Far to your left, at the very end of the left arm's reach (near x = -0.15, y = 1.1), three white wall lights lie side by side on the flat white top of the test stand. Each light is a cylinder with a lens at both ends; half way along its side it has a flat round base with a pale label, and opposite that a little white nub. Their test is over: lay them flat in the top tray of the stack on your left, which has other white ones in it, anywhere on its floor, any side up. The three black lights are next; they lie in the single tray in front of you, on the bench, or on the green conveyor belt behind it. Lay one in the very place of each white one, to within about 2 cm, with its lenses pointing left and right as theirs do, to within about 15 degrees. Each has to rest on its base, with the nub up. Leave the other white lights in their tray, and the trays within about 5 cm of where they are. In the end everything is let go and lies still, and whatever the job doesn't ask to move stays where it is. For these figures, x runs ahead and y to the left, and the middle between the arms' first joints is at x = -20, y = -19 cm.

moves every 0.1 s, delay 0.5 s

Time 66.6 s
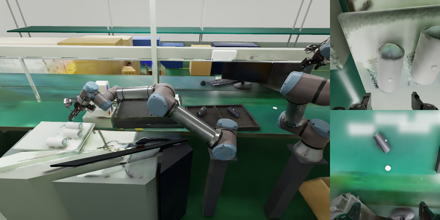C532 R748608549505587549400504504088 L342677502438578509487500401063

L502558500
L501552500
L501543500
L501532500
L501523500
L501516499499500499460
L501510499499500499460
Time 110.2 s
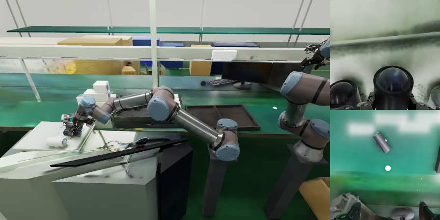C532 R748608549505587549400504504088 L346694482444582509485500401049

R503618517467477496500 L473449453501494502512
R503621517467477495500 L460460438501492503512
R503622517466476493500 L459475439500492503500
R504622517467476491500 L463490444500493502500
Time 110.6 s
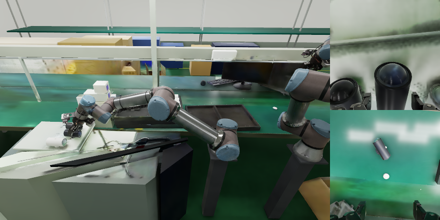C532 R748620551502592539400504496073 L346692482444582509485500401063

R504619517468476490500 L474495460500495502500
R504616516469477488500 L484499474500497501500
R503599514474480489500 L491501486
R503583511479484490500 L496502493
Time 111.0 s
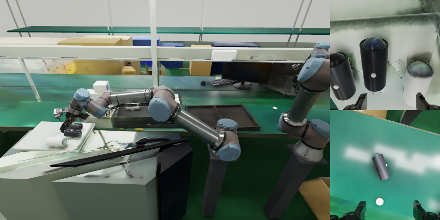C532 R749647555499599514403503477073 L340679473442581507489501401074

R502556508486489493500 L498502497
R501534505491493496500 L499502498
R501518503495496498500 L500502499
R500509502498498499500
